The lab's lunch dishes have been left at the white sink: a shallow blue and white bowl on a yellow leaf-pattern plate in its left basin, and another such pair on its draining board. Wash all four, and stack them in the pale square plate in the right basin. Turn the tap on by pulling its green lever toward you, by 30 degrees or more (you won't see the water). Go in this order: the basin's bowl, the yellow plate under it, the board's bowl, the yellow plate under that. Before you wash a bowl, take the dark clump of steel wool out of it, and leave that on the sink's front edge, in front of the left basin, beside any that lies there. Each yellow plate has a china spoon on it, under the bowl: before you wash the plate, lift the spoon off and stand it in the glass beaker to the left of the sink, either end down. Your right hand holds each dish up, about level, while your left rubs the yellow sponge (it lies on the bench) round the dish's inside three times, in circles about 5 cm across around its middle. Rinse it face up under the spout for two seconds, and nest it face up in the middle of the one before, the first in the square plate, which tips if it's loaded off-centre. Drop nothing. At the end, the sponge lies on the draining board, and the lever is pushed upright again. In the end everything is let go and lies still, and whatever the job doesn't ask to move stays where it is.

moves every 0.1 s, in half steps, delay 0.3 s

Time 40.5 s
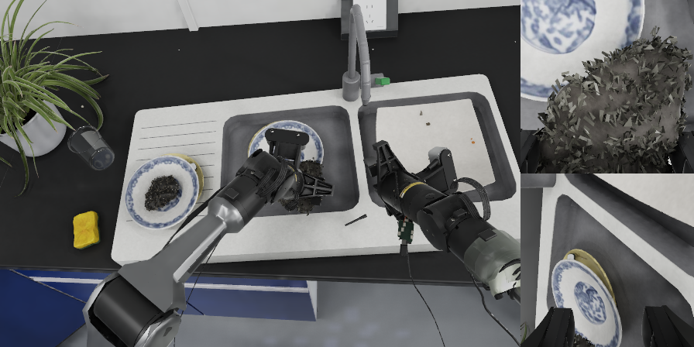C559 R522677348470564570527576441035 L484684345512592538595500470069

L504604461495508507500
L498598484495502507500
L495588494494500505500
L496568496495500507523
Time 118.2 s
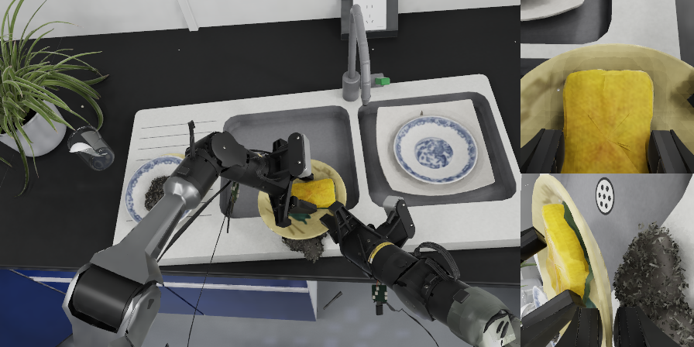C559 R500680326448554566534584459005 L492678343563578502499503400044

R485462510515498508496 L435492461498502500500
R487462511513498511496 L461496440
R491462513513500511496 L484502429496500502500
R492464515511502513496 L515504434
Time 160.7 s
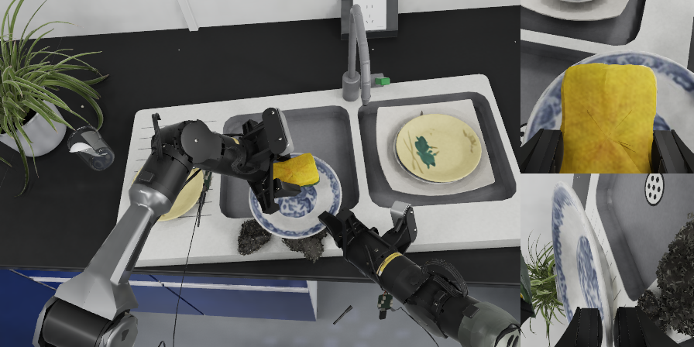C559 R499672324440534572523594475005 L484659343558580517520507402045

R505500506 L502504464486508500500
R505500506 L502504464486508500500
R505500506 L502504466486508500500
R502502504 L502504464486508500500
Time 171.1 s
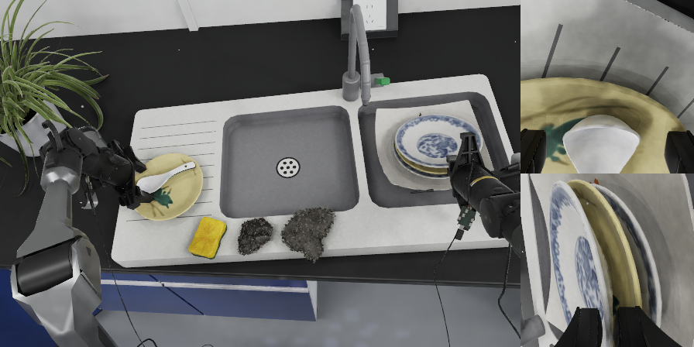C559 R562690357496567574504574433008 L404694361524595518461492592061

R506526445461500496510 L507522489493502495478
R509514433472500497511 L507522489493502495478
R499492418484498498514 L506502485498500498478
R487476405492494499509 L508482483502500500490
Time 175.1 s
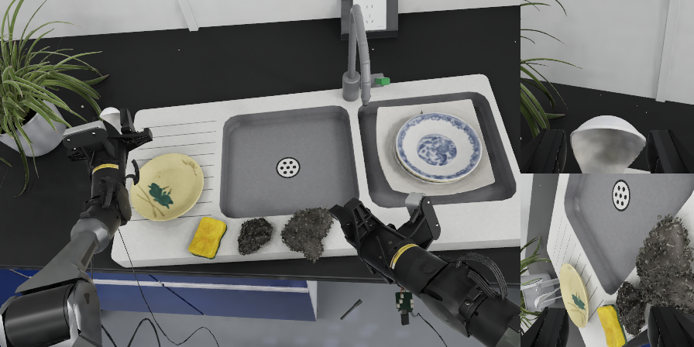C559 R505665319448554566535584458042 L395659381481508598598501519042

R505540489487500489500 L504450504521502510490
R505542489487500489500 L504448504521502510490
R505540487487498487500 L502448504521502510490
R505540487487498487500 L502448504521502510490
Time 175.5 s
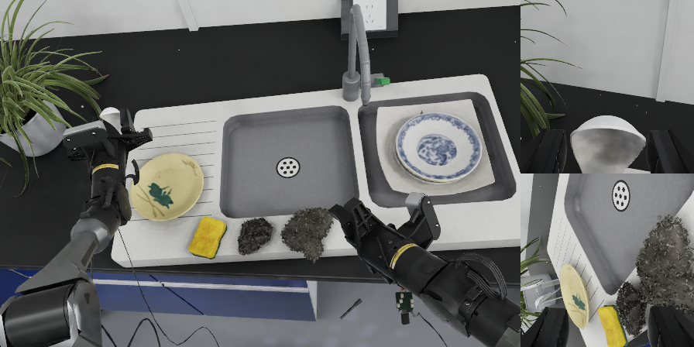C559 R505665319448554566535584458042 L395659381481508598598501519042

R505542487489498487500 L502448504521502510490
R505542487487498487500 L504450504521502510490
R505542487487500489500 L504450504521502510490
R507542487487500487500 L504452504521502508490
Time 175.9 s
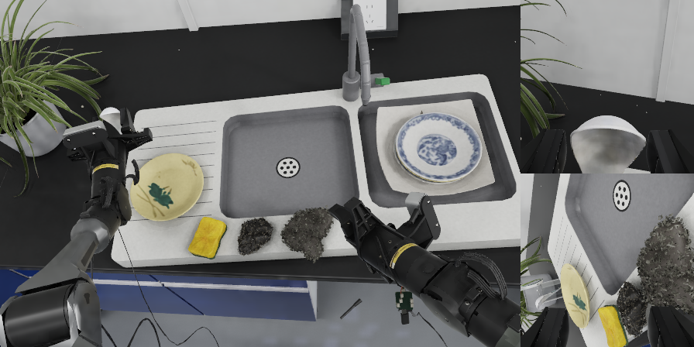C559 R505665319448554566535584458042 L395659381481508598598501519042

R507542487487500489500 L502456502519502508490
R507544489487498487500 L502456502519502506490
R505542487487498487500 L504458504517502506490
R505542487487498487500 L504458504517502506490
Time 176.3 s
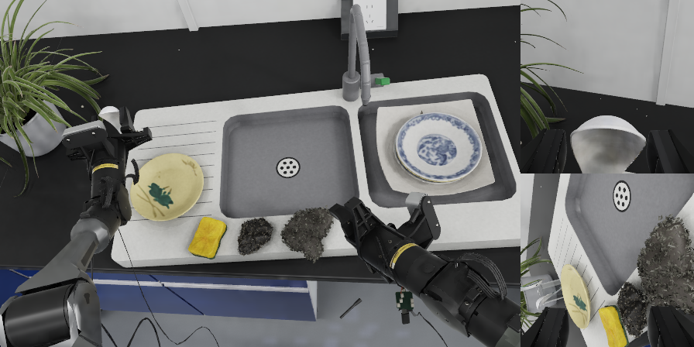C559 R505665320448554566534584458042 L395658381481506598598501519042

R505542487487498487500 L504458504517502508490
R505542487487500487500 L504458504517502508490
R505542487487500487500 L500454514518496516490
R507542487487500489500 L494450523519492526490
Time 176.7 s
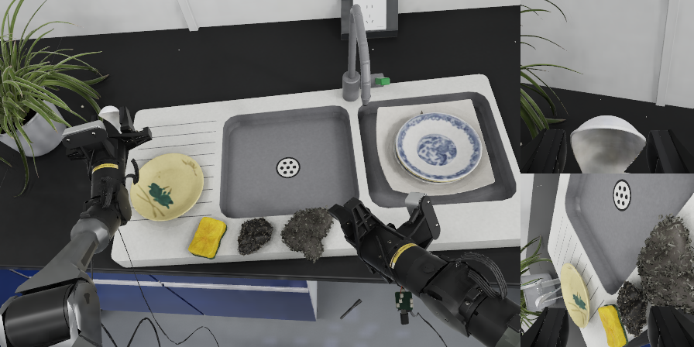C559 R505665319448554566535584458042 L395658381481506598598501519042

R507542489487498487500 L486448534518482538490
R507544487487498487500 L480448538519476546490
R505542487487498487500 L476450539520468550490
R505542487487500487500 L472450535520464552490
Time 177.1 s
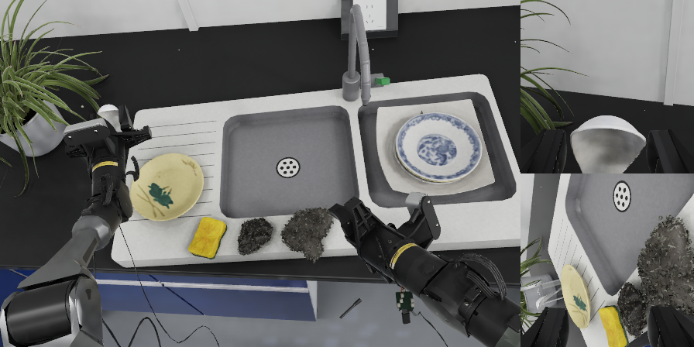C559 R505664319448554566534584458042 L394658383478505597597508522042

R505544487487500487500 L467450532516458553490
R507542487487500489500 L461448530514454553490
R507542489487498487500 L448454518513456541490
R507542487487498487500 L436460505511460531490
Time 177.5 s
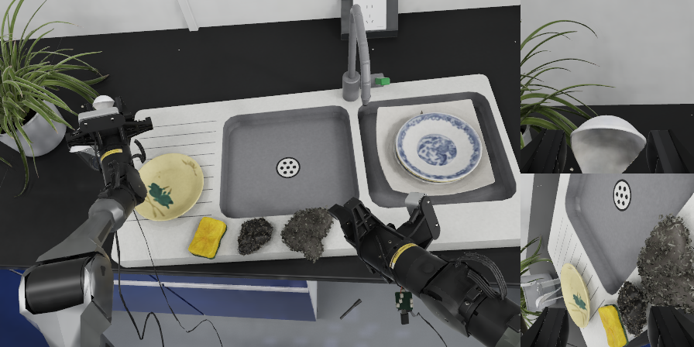C559 R505664319448554566534584458042 L389659390463498593588531535042

R505542487487498487500 L439478495511476509490
R505542487487500487500 L445494490509490495490
R505542487487500487500 L447496490512496485490
R507542487487500489500 L453498491514500478490
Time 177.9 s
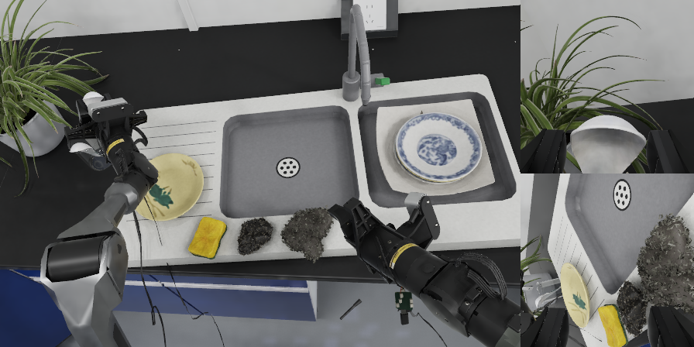C559 R505665319448554566535584458042 L381661394446494584573546551042

R507542489487498487500 L460490498516502478490
R507542489487498487500 L464482502518502478490
R505542487487498487500 L468480506518502478490
R505542487487500487500 L469476508518500478490
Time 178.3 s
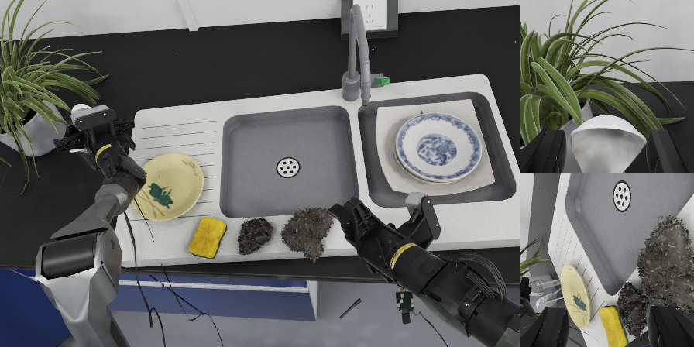C559 R505665319448554566534584458042 L372668392441502581576535554042

R507542487487500489500 L471472507516500482490
R507542489487500489500 L475470507517500486490
R507542489487498487500 L482464504515498494514
R505542487487498487500 L486458502514496502508
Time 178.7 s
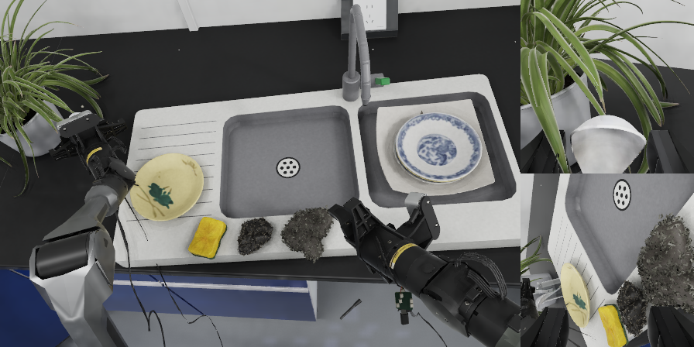C559 R505665319448554566534584458042 L367674392442511581581519555042

R505542487487498487500 L490458499511498509517
R507542487487500487500 L490462499511498509511
R507542487487500487500 L505454487511498511507
R507542487487500487500 L517446474511500511500
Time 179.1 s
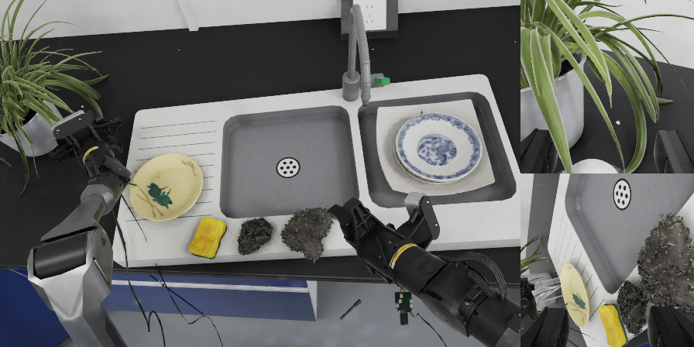C559 R505665319448554566535584458042 L365676393443515581582511556053

R507542487487498487500 L533446454511500511500
R507542489487498487500 L544440443513502511500
R507542487487498487500 L569434432517516488500
R505544487487500487500 L586436424518528466500
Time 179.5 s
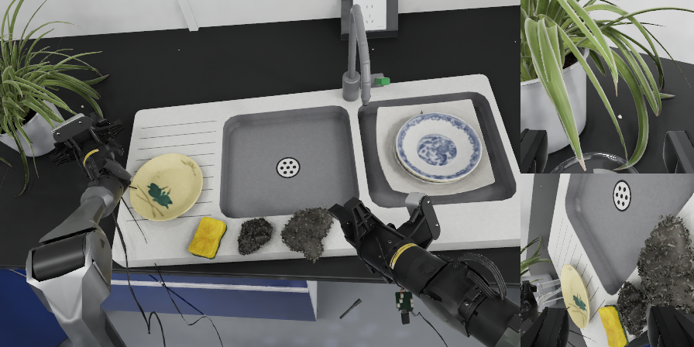C559 R505665319448554566534584458042 L365677391443517580582510556062

R507542487487500489500 L608438420517536438492
R507542487487500489500 L622444418511538420492
R507542489487498487500 L624460418504526409492
R505542487487498487500 L619476416497512404500
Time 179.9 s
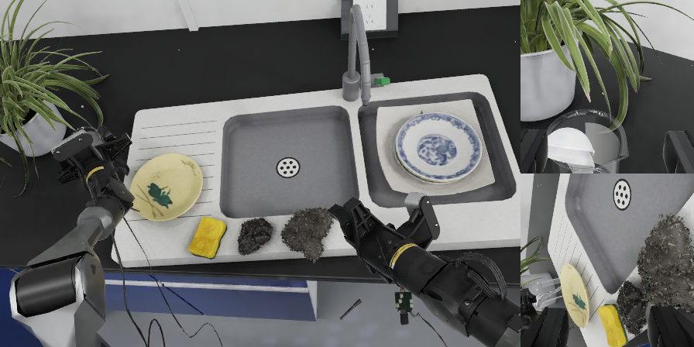C559 R505665319448554566535584458042 L377674378452524585586496550060

R505542487487498487500 L600498420491492404500
R507542487487500487500 L592514423485482405500
R507542487487500487500 L579528429480470408500
R507542487487500489500 L571538430476460408500
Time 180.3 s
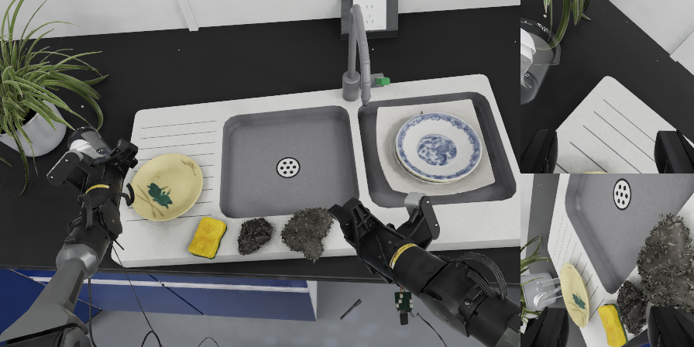C559 R505665319448554566535584458042 L397670362479543588575450543051

R507542489487500487500 L561552437475456416500
R507542487487498487500 L556562439474454426500
R505542487487498487500 L536564466483470456500
R505542487487498487500 L521562490493484477500
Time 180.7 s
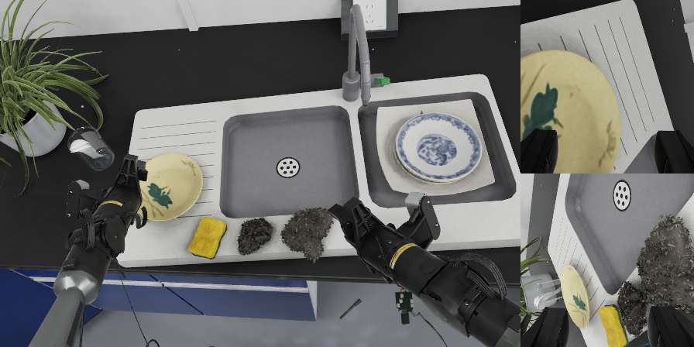C559 R505665319448554566534584458042 L411674349492562578531427561051

R505542487487500487500 L509540507
R505544487487500487500 L506522513
R507544487487500487500 L506512515
R507542489487498487500 L506510513
